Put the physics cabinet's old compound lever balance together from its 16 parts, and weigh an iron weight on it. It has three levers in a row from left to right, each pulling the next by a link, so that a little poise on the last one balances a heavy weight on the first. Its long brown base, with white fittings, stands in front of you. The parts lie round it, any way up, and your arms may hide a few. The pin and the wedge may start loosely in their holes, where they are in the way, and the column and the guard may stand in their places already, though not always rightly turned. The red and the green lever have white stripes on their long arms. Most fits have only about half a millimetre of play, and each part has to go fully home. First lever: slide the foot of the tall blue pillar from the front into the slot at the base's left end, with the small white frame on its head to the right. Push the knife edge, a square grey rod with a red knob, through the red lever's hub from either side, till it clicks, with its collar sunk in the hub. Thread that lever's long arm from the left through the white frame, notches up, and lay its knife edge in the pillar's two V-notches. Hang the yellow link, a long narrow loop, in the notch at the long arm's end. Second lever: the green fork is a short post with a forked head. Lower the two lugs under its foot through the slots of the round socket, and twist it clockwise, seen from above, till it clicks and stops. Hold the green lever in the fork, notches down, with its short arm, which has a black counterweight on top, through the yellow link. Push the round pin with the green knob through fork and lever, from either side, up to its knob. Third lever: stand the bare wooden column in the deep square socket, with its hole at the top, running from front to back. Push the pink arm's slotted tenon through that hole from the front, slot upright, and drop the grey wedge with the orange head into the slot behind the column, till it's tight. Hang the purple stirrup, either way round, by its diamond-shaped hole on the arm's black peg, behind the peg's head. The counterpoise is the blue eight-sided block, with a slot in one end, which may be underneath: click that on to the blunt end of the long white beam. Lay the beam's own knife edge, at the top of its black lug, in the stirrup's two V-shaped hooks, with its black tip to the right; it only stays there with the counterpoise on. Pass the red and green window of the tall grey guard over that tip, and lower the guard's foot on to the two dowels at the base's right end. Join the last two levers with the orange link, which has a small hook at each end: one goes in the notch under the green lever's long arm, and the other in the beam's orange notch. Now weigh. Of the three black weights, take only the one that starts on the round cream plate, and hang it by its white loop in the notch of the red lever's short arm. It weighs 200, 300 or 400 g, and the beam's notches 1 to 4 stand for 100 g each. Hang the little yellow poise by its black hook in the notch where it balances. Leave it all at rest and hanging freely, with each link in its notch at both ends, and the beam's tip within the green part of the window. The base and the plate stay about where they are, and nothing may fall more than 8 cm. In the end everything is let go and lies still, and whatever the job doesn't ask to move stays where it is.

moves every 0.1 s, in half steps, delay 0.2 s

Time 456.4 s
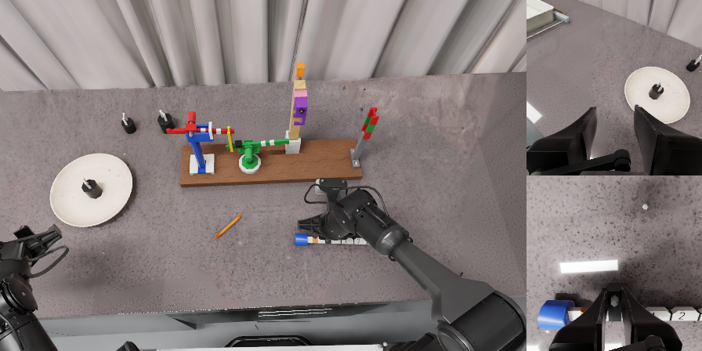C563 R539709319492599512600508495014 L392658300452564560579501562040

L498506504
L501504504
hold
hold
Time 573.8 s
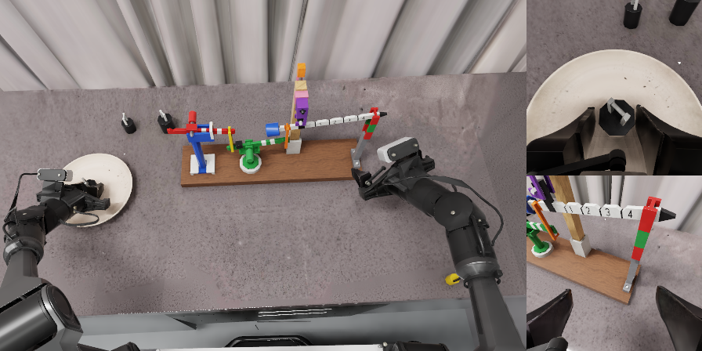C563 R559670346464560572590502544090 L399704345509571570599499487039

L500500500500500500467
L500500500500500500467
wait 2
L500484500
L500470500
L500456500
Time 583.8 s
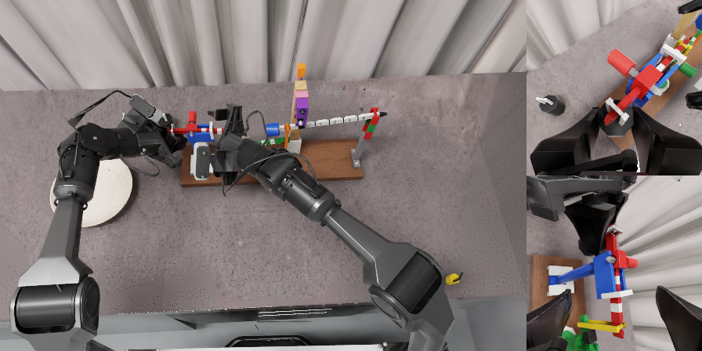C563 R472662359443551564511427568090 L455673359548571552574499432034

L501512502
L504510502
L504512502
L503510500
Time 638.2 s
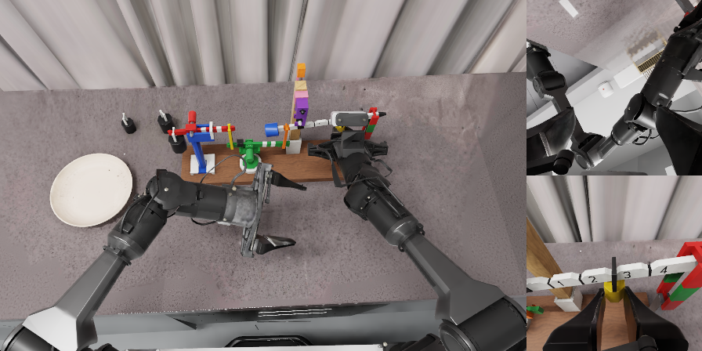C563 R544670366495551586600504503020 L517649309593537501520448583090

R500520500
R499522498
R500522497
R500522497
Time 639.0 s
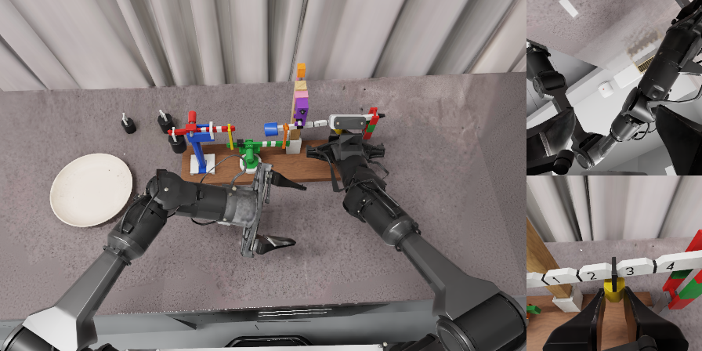C563 R544673367495550586600505503020 L517649309593537501520448583090

R498520497
R499514496
R501512494
R502510493
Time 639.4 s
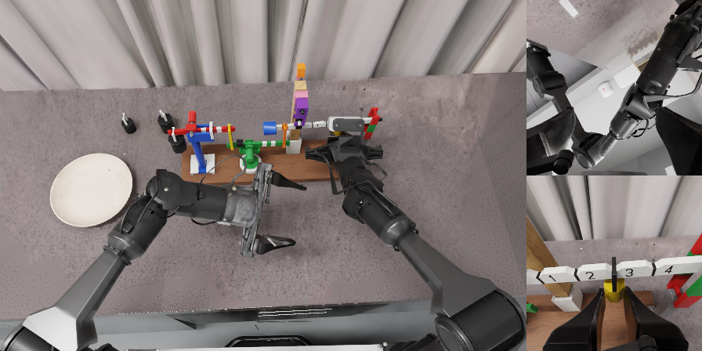C563 R543675367494550586600506503020 L517649309593537501520448583090

R502510493
R502510493
R503508495
R505504496
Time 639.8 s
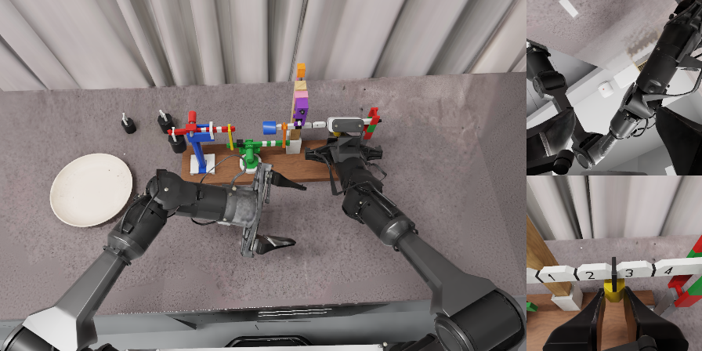C563 R543676367494551586600505503020 L517649309593537501520448583090

R504502499
R504500499
R504500499
hold
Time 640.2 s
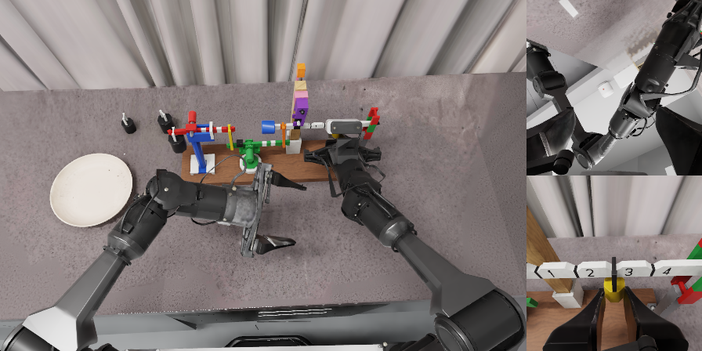C563 R543676366494551586600505504020 L517649309593537501520448583090

hold
R503498500499500498514
R503498500499500498510
R501498502500500500508
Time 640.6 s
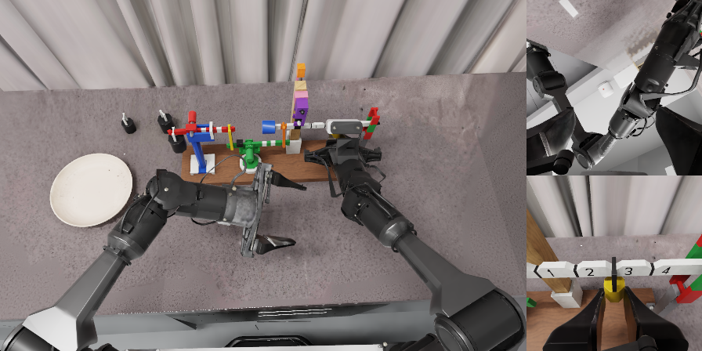C563 R543676366495551586600505503020 L517649309593537501520448583090

hold
hold
hold
hold
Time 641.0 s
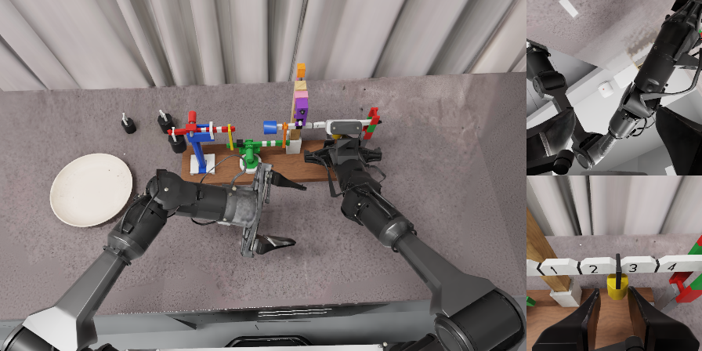C563 R543677366495552586600504504029 L517649309593537501520448583090

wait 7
R501498492 L494518499502500509500
R499494486 L489534499504498518500
R499486470 L476560499508496529500
R498480456 L466580499513494538500
R497486461 L471564502509494531500
R497488461 L465566507512494531500
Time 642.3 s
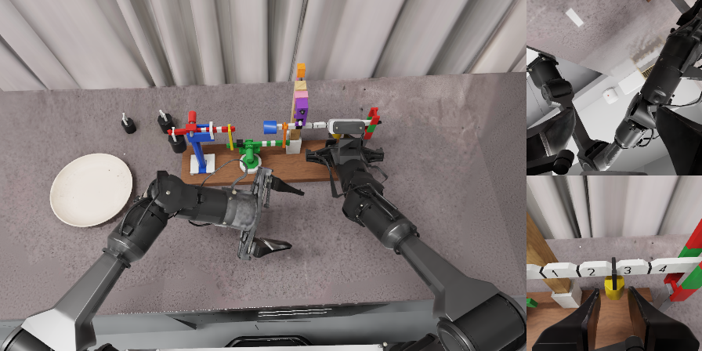C563 R544674365496551586600505502029 L515653308589545502525447581090

R494488457498496497500 L456570509516494536500
R494494464498496497500 L463560509514494530500
R494500451498496497540 L456562512517494535500
R492508435498494497540 L450568517520494538500
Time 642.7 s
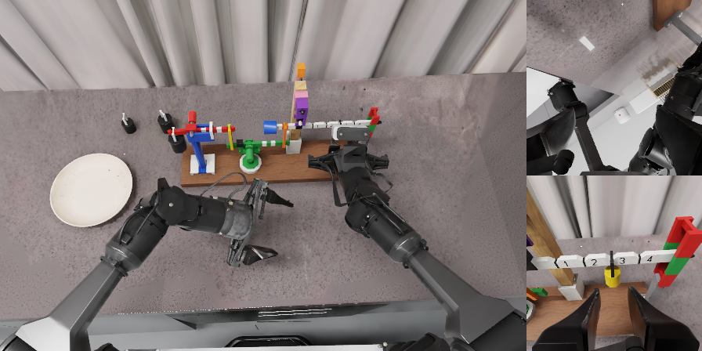C563 R544671359496551586600506501029 L510663307580559506533447578090

R493512447498494497540 L457554516516494530500
R488510440503488498528 L455550520519494531500
R485512430509482495515 L450548524522494534500
R484512431509480495500 L451546526522494531500
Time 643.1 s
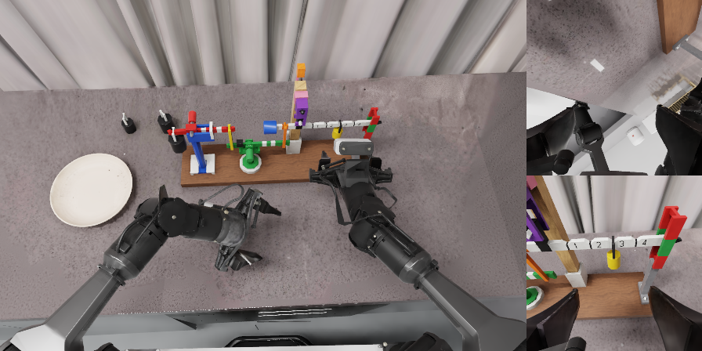C563 R544670350495551586600506502081 L504671307570571510541448575090

R481514428512474496500 L446546528525494534500
R480520424512470496500 L442546530527496534500
R479524432512472496500 L446540532526496533500
R480528439509474495500 L440538537530498535500
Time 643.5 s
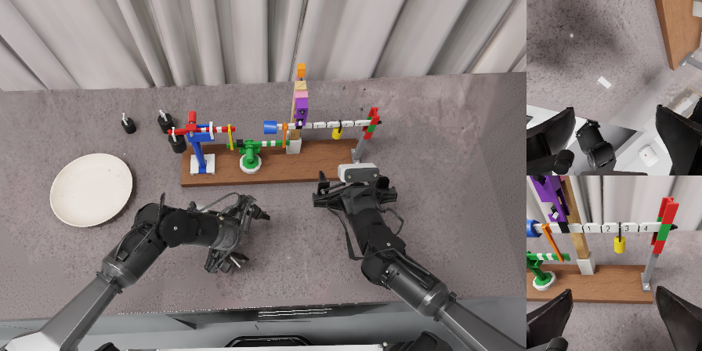C563 R544670338487546588599506512090 L498677307559579517549449571090

R481532444508474494500 L433536541535500538500
R485528461505480493500 L426532546541502542500
R487524480502488493500 L425528550545502544500
R491520495499494493500 L427520553548504544500
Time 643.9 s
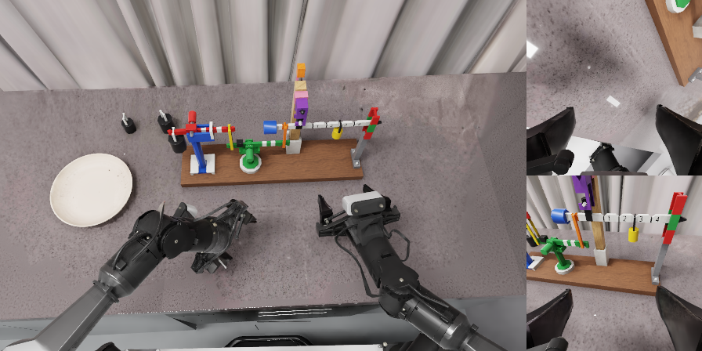C563 R542671328474539588597507525090 L490682309545585526558450565090

R492520499497496492500 L428512554549506543500
R493520501497498490500 L435502557551510541500
R494520502497498490500 L438496557551514541500
R497520502497498492500 L446488558551516541500
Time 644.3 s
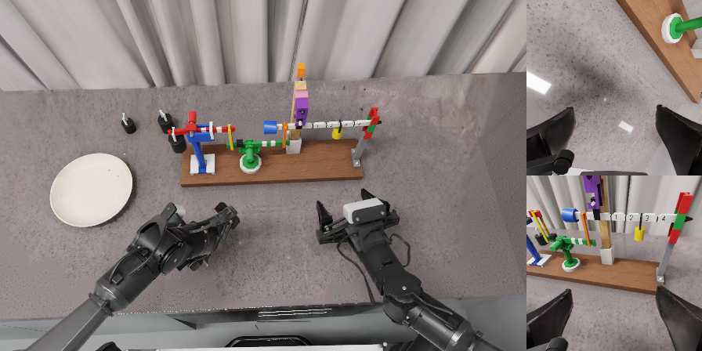C563 R541671326471538588596507528090 L480686312529587540569452554090

R500518503498500494500 L451482557552518540500
R500512503 L459476555554522539500
R501504502 L465470553554524539500
L473466550554528539500
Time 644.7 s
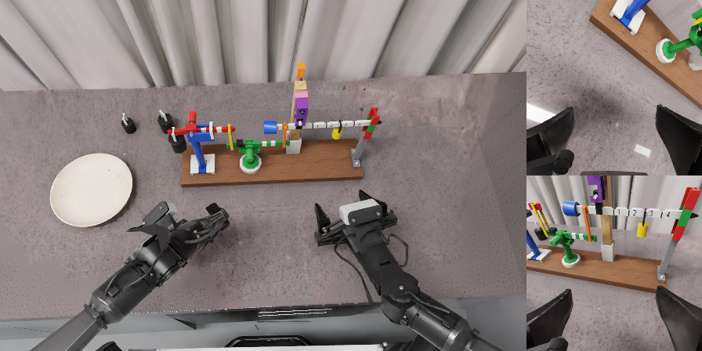C563 R540673326471540587595505529090 L472686316518582555580455541090

L480462546554530539500
L488460543552532540500
L495458539552534540500
L503456533551536539500
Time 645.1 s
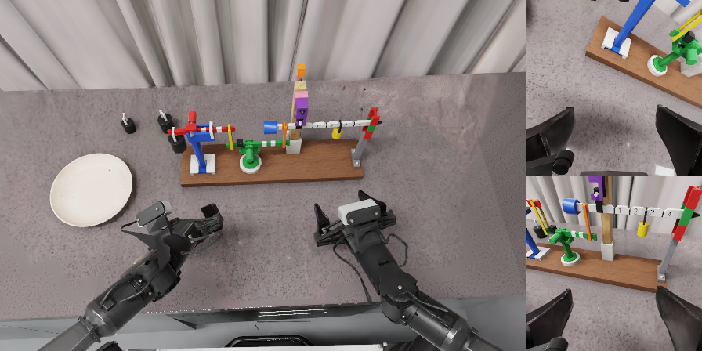C563 R540674326471540587595504530090 L468683319512571569589461524090

L510456528551538539500
L516456523548538538500
L521458519547540540500
L518466516538532531500
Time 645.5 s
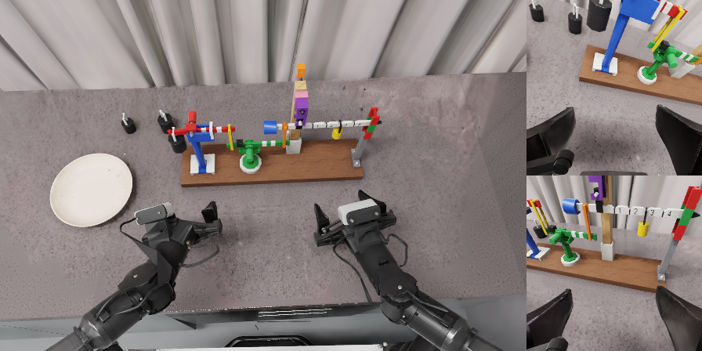C563 R540674326471540587595504530090 L467679321514558580596471505090

L520472512534528530500
L520474509531526529500
L521474507532528531500
L519476508528524529500
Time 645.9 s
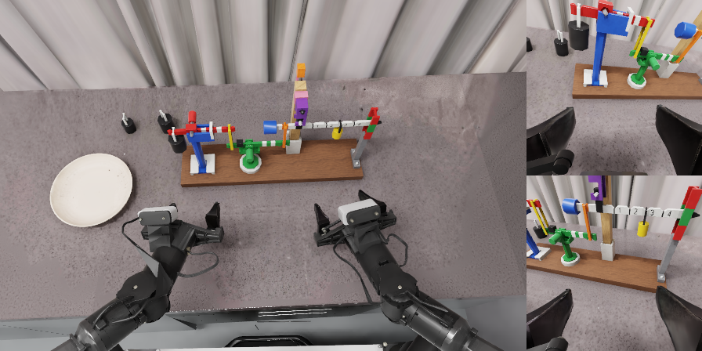C563 R540674326471540587595504530090 L469676321519549585597480489090

L518478506527524527500
L519480505527524527500
L517482505525520526500
L513484507520516522500
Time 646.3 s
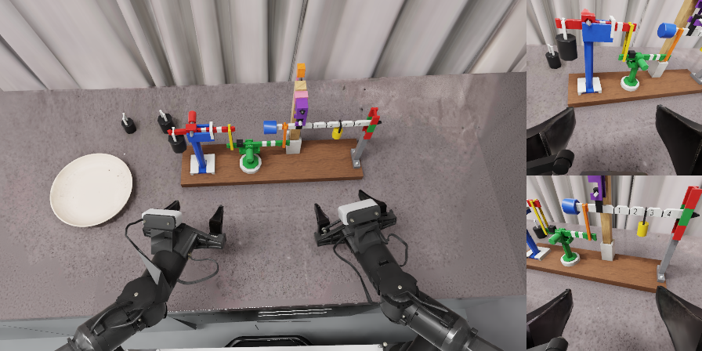C563 R540674326471540587595504529090 L471675320524543587597487479090

L510486510518512519500
L506488511515508519500
L504490512515508519500
L503490513515508519500
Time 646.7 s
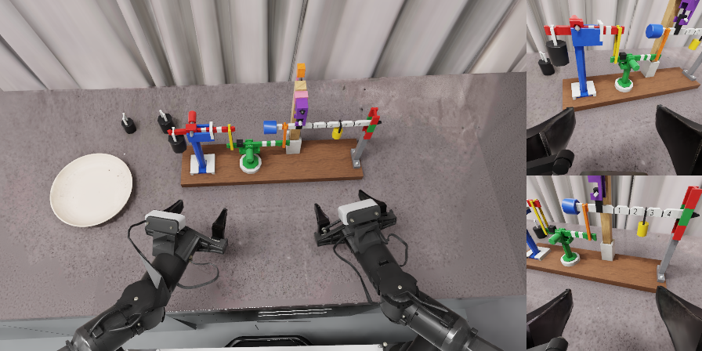C563 R540674326471540587595504529090 L473674319528541587596490473090

L503490513514506517500
L503492510511504514500
L502494509509504511500
L499494506506502508500
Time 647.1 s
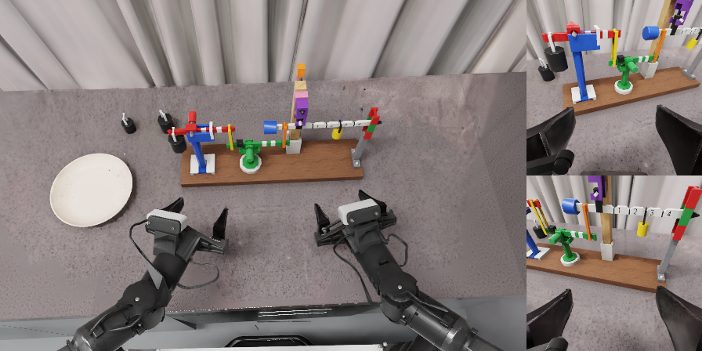C563 R540674326471540587595504529090 L473673320529539588596495471090

L498496504504500505500
hold
hold
hold
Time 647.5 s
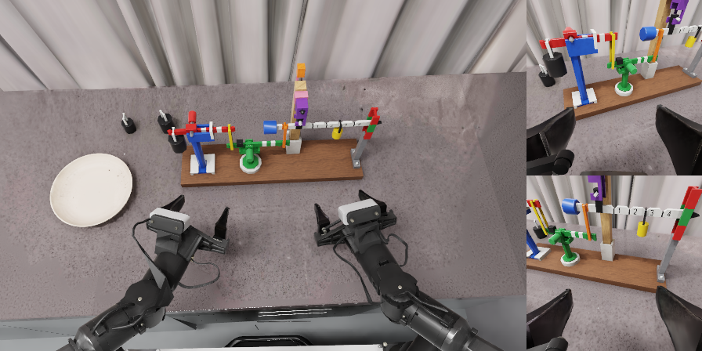C563 R540673326471540587595504529090 L474673321529538588595499469090

hold
hold
hold
hold
hold
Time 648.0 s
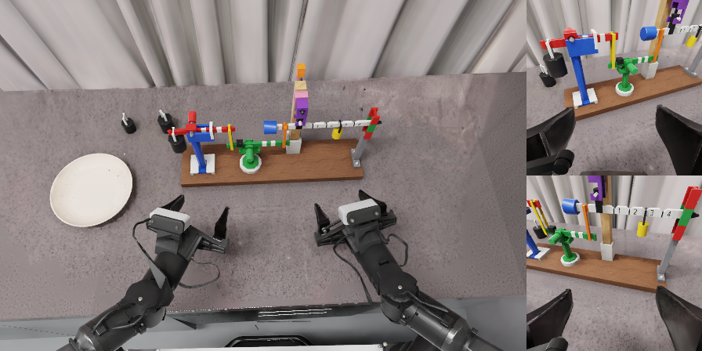C563 R540673326471540587595504529090 L473673321528538588595499470090

hold
L514496517499496498460
L525494534496492498460
L541494552493488498460
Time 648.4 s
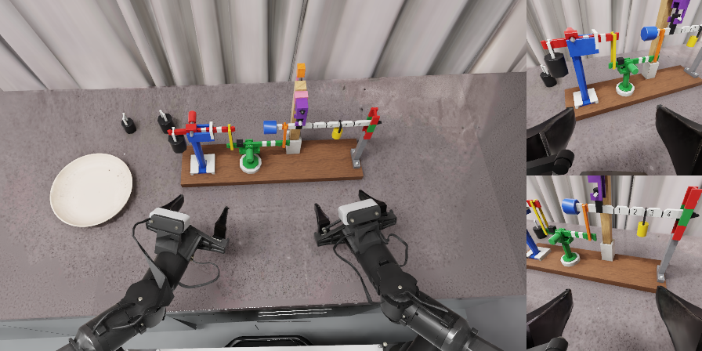C563 R540673326471540587595504529090 L473673321528538588595500470083

L551496561493484498460
L548498557492484496460
L548506554492484496473
L549510556492484496492
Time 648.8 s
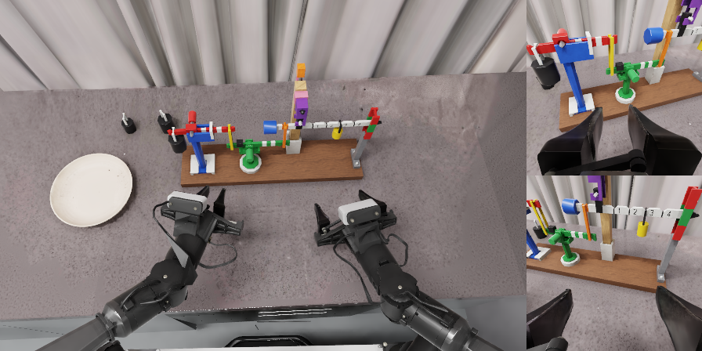C563 R540673326471540587595504529090 L480674330521541589597500476018

L548512551493484498500
L542512543495486497500
L535508534496488495500
L528502526498490494500
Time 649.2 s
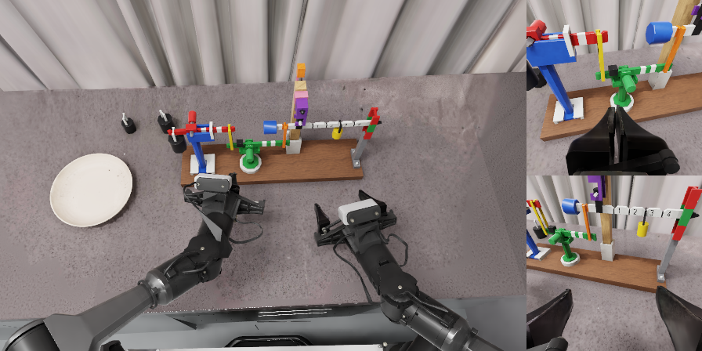C563 R540673326471540587595504529090 L488678340513546588599501485000

L522496518499492496500
L517492512501492494500
L513488507502494496500
L511484507503496495500
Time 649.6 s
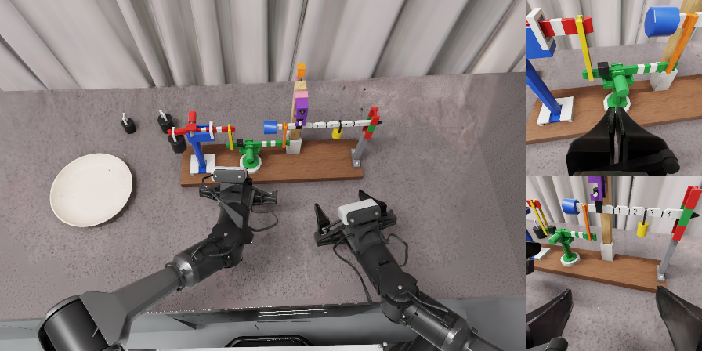C563 R540673326471540587595504529090 L493683345508550586600501490000

L509482505503496495500
L509482505502496493500
L509482505502496493500
L508478504503496495500
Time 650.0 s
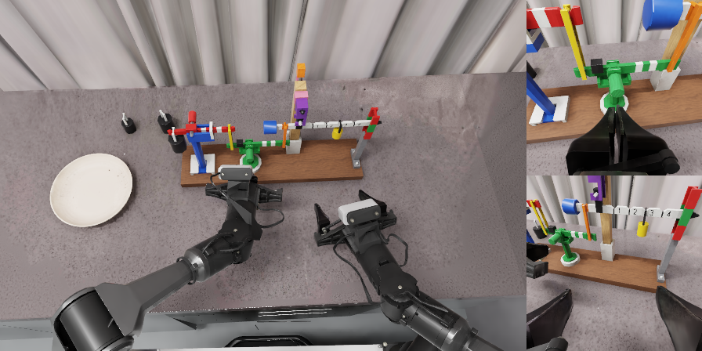C563 R540673326471540587595504529090 L495686347505551586600502493000

L504474499503498495500
L500470497505498493500
L499470496505500493500
L499468496505500493500
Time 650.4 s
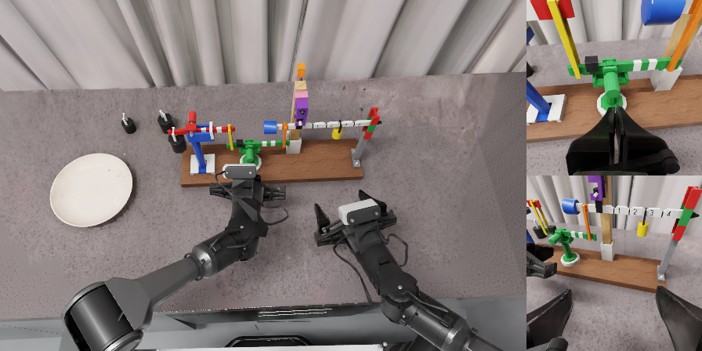C563 R540673326471540587595504529090 L496687348503552586600502495000

L499468496506500495500
L499470496506500495500
L498476497503500495500
L497482500
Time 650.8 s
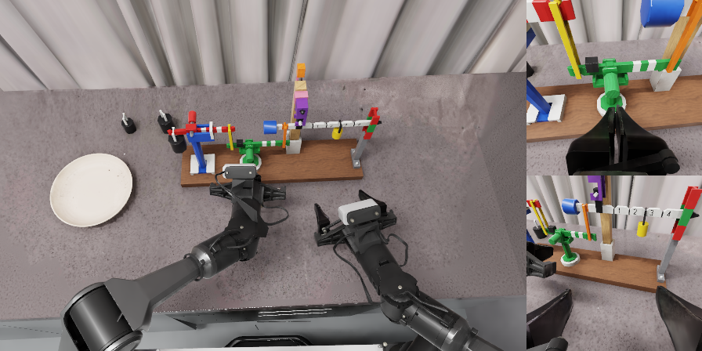C563 R540673326471540587595504529090 L496686348504551586600501495000

L500492500
hold
hold
hold
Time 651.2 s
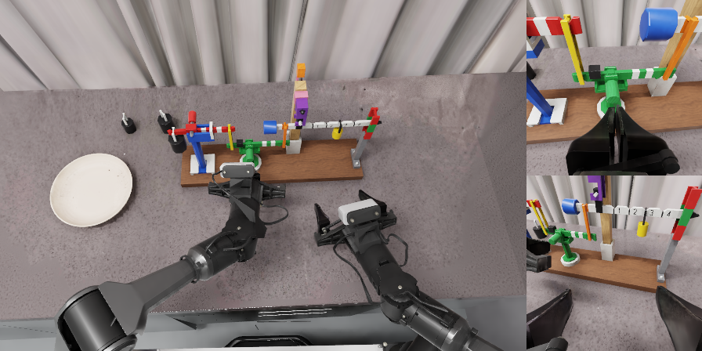C563 R540673326471540587595504529090 L496683348505550587600499495000

L500500503
L498500507
L497500510
L499502511
L502502512
L502504512
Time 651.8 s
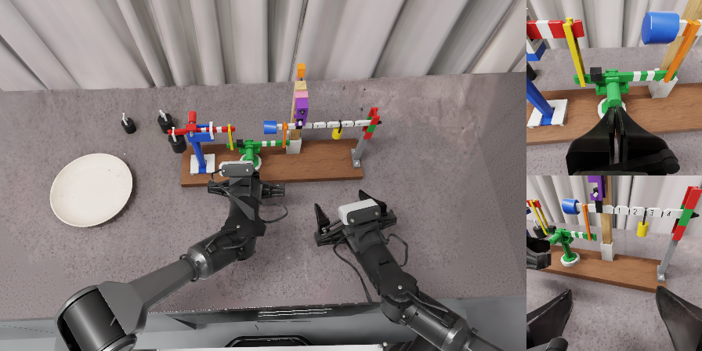C563 R540673326471540587595504529090 L496683348504550587600499496000

L502506512
L502510512
L504512512
L504512512
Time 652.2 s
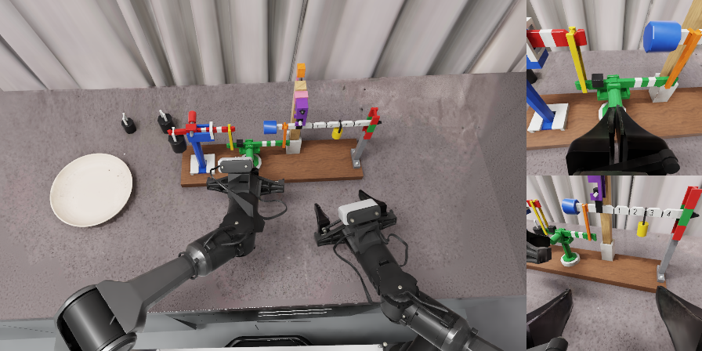C563 R540673326471540587595504529090 L495681350504549587600498496000

L505510509
L504510505
L502510503
L502510503
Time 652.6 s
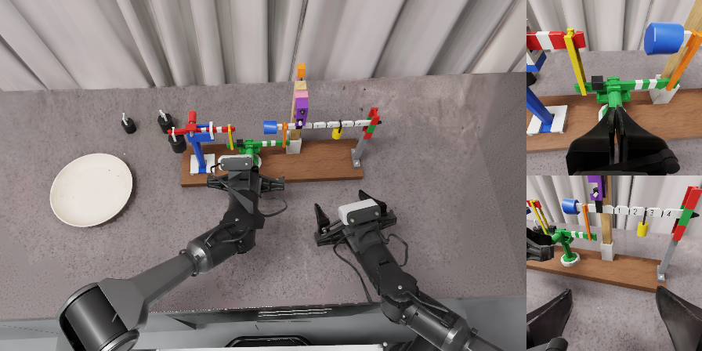C563 R540673326471540587595504529090 L495681351504549587600498496000

L502510503
L502510503
L502508503
L501508502
L503508500
